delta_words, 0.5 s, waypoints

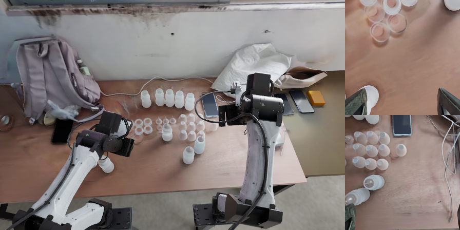R 216 608 393, 0 88 48, 100 -2 4, 98. L -206 753 354, 11 92 38, 96 1 -29, 67. Camera 933, -1 83 55, 100 1 0

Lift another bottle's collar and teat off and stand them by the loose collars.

R right 0 tipaway 0 L left 98 down 2 near 72 tipaway 1 ccw 25 tipright 1 open 1
